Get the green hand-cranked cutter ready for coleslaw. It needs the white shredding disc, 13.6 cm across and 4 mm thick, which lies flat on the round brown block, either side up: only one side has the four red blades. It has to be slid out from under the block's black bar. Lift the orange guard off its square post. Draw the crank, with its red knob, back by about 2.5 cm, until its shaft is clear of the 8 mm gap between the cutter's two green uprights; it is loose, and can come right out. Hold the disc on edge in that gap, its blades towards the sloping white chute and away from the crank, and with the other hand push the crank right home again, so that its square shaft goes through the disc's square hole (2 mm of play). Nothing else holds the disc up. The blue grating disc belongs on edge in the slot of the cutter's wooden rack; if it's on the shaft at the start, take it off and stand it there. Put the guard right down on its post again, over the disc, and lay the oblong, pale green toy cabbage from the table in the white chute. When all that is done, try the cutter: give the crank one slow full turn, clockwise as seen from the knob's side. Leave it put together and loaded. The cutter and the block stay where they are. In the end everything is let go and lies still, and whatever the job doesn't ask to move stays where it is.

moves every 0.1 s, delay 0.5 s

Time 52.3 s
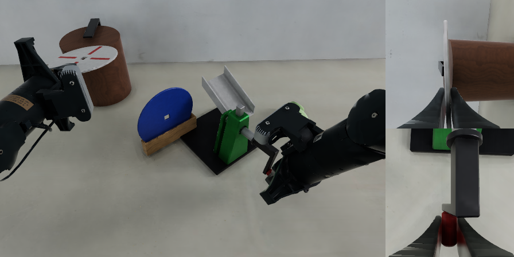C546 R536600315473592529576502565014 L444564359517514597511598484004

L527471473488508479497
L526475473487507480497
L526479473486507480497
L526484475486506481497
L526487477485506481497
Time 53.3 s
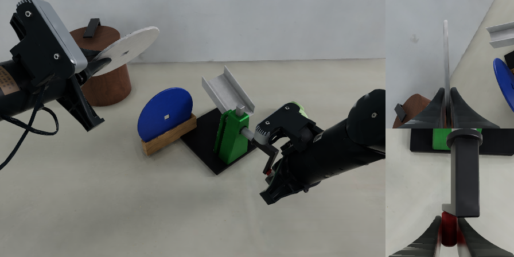C546 R536600315473592529576502565014 L467551341550527583554565447004

L533504482482505484497
L534510481481506486497
L533516480480506487497
L523510486487504491497
L518514489492504492497
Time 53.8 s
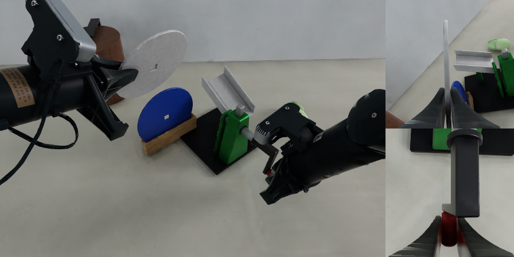C546 R536600315473592529576502565014 L478553333562532572563535430004

L515519492495504494497
L514523492495504495497
L510515494497502496497
L504511497500500497497
L501510500502499498497
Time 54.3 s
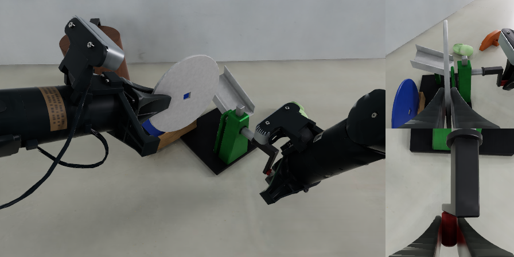C546 R536600316473592529576502565014 L490561326571538559562505422004

L500510501503499499497
L500509501503499499497
L500506500503500499497
L500505500503500499497
L500504500503500499497
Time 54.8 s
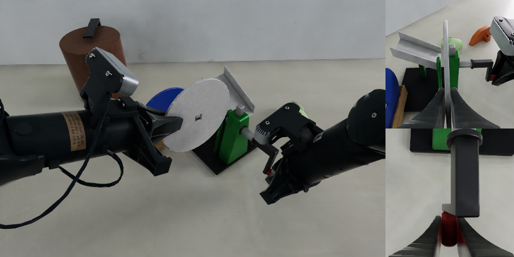C546 R536600316473592529576502565014 L493570324574539555560497420004

L499504501
L499504502502499499497
L499501502
L499498501
L499497501
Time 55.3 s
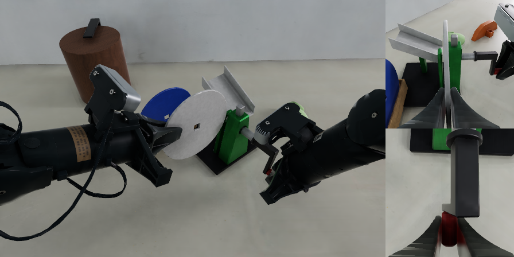C546 R536600316473592529576502565014 L493575324574539556561499421004

L499496501
L500496501
L500496501
L500497501
L500498500
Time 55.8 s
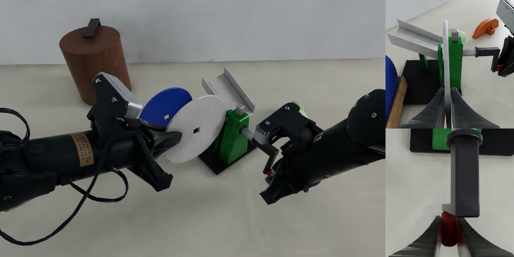C546 R536600316473592529576502565014 L492577324573539556561499421004

hold
hold
hold
L503500503
L505501506
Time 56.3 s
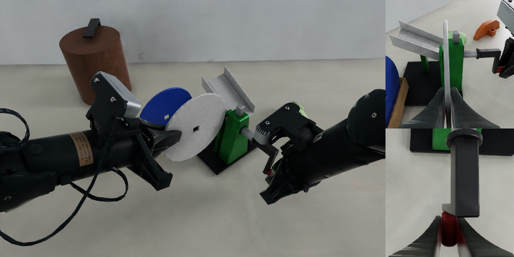C546 R536600316473592529576502565014 L492577325573538557561499421004

L508503509
L511502510
L514502511
L516503512
L521506516
L524508519
L519505515
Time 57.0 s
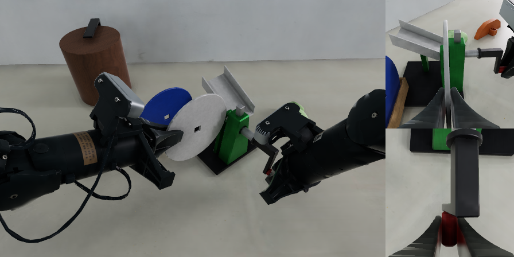C546 R536600316473592529576502565014 L493578326573538557562499421004

L517504513
L516504512
L516504512501501499497
L514504510
L510501507
